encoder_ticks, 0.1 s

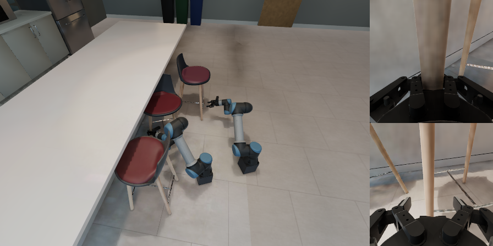R joints -192 -35 79 -172 -26 -44, 836 -67 271, 45 82 -35, 85 -51 -9, 84. L joints -152 -48 117 -232 -85 8, 533 711 299, 80 52 -30, 50 -85 -15, 15. Camera -834 661 1746, 68 -17 -71, -25 -97 0
-137,1654,2944,93,1749,1551,84,320,1497,3383,-586,1077,2134,15

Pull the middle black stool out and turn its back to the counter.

-137,1654,2944,93,1749,1551,85,317,1481,3409,-596,1088,2130,15
